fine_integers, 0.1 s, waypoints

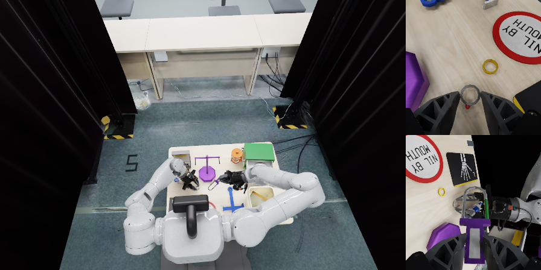R 333 -157 200, 16 81 -57, 24 53 81, 22. L 354 -4 30, -29 -50 -82, -87 50 0, 25. Camera -155 -43 1414, 56 -1 -83, -5 -100 -2
33341,-15674,20027,4425,27233,14437,2152,35376,-442,3006,12933,-22312,4036,2513

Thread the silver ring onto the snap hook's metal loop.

33272,-15729,20067,4417,27226,14426,0,35135,-884,6252,12083,-23603,5095,0
